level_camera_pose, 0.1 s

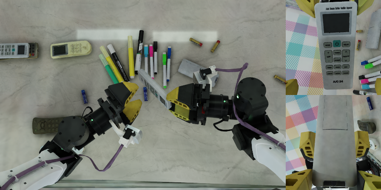R 62 681 117, -98 14 12, 10 94 -31, 44. L -27 693 136, 80 10 60, 9 95 -28, 78. Camera 847, -1 98 20, 100 1 0
R515670279402514512510594469044 L493673284580510560509595472078

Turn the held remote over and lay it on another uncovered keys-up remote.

R516670279402514512510594469034 L494674285579511560509595470081
